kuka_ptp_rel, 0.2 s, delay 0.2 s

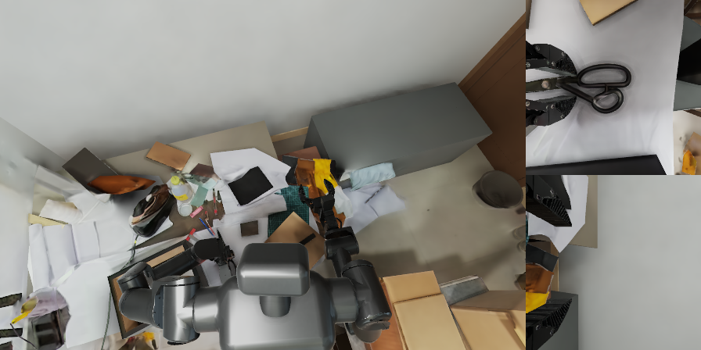R joints 18 -13 2 -108 -9 8 3, 490 -229 246, 96 15 -24, 16 -99 3, 105. L joints -13 51 -65 -101 -70 -19 -58, 199 205 14, 0 0 -100, -22 97 0, 33. Camera 28 21 1394, 41 -2 -91, -6 -100 -1

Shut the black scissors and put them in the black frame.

L: PTP_REL {A1 0.37, A2 2.03, A3 0.77, A4 -3.27, A5 1.35, A6 0.20, A7 -1.49}
L: GRIP(17.9)
